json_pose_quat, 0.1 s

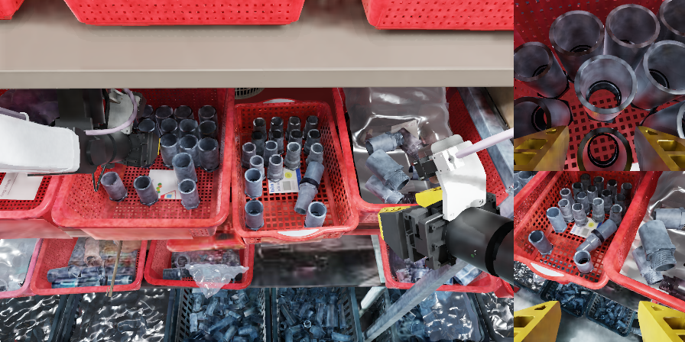R 282 -201 214, 71 33 -63, 41 -91 -2, 50. L 528 226 58, 69 -17 -70, -23 -97 1, 44. Camera 52 -5 617, 58 -1 -81, -1 -100 0
{"right": {"position": [0.282, -0.201, 0.214], "rotation": [0.099, -0.882, -0.186, -0.421], "gripper": 0.050}, "left": {"position": [0.528, 0.226, 0.058], "rotation": [0.049, 0.917, -0.103, 0.382], "gripper": 0.044}}

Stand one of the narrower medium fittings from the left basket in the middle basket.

{"right": {"rotation": [0.100, -0.882, -0.186, -0.421]}, "left": {"position": [0.526, 0.225, 0.055], "rotation": [0.050, 0.919, -0.105, 0.378]}}
